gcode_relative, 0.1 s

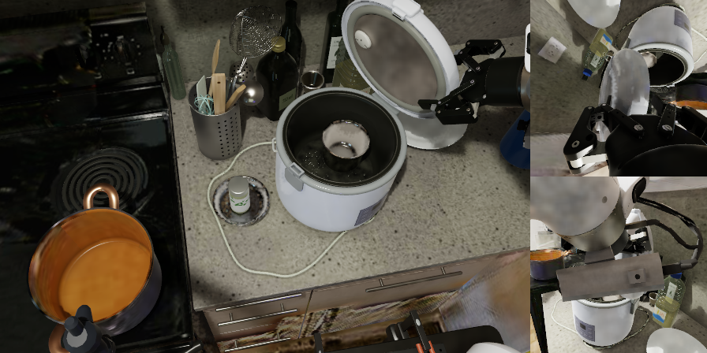R 524 -139 363, 62 52 -59, -76 60 -27, 87. Camera 33 248 973, 51 -10 -86, -19 -98 0

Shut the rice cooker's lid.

G91 G1 X-5.3 Y11.9 Z-7.1 A-2.1 B-1.9 C2.9 S87.1
